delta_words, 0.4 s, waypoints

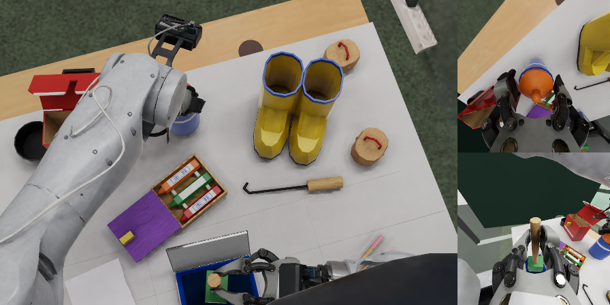R -16 810 41, -100 -5 5, 5 0 100, 18. L -86 940 358, 10 94 32, 95 1 -33, 71. Camera 1048, 0 96 27, 100 0 0

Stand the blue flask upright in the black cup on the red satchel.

R tipaway 0 close 18 L right 1 up 59 away 5 tipaway 1 close 41
